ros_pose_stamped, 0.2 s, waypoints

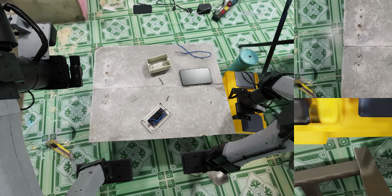R 211 -386 -43, -4 13 -99, -98 17 7, 98. L 277 249 298, 46 0 -89, -2 -100 -1, 98. Camera 79 64 668, 29 -7 -95, -10 -99 4
right_pose: {position: {x: 0.2112, y: -0.3856, z: -0.0426}, orientation: {x: -0.639, y: 0.766, z: 0.065, w: 0.026}}
right_gripper: {position: 0.0978}
left_pose: {position: {x: 0.2767, y: 0.2495, z: 0.2975}, orientation: {x: -0.971, y: 0.009, z: -0.239, w: 0.004}}
left_gripper: {position: 0.0982}

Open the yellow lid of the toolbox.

right_pose: {position: {x: 0.2108, y: -0.3892, z: -0.0568}, orientation: {x: -0.639, y: 0.766, z: 0.062, w: 0.027}}
right_gripper: {position: 0.0982}
left_pose: {position: {x: 0.2767, y: 0.2495, z: 0.2977}, orientation: {x: -0.971, y: 0.010, z: -0.239, w: 0.004}}
